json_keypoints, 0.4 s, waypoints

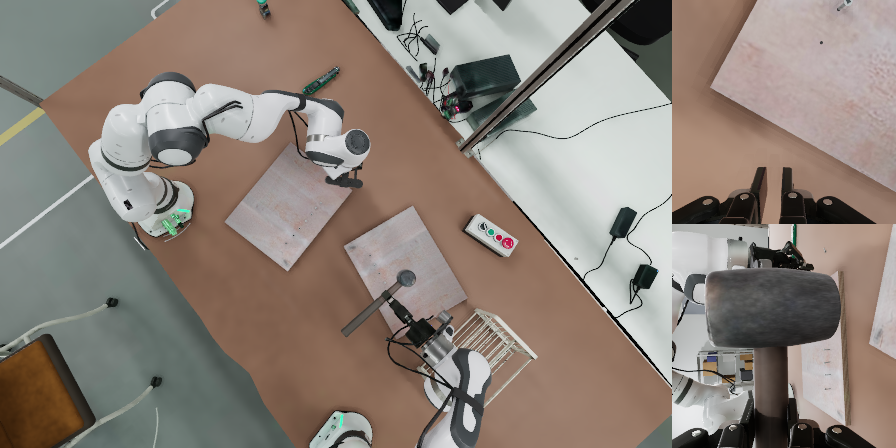R 385 -199 252, -6 96 -26, 4 -26 -97, 27. L 557 231 65, -4 12 -99, -70 70 11, 15. Camera 325 -31 1357, 7 9 -99, 78 -62 0
{"right": {"points": [391.6, -315.0, 283.4, 383.9, -193.3, 274.9, 385.6, -205.3, 229.8]}, "left": {"points": [562.4, 216.9, 183.8, 544.9, 243.4, 66.7, 569.5, 218.7, 62.7]}}

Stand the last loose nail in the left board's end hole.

{"right": {"points": [391.5, -315.0, 283.6, 384.4, -196.7, 262.0, 385.1, -201.9, 242.7]}, "left": {"points": [574.4, 206.8, 149.1, 593.8, 260.8, 42.2, 621.3, 238.3, 41.7]}}
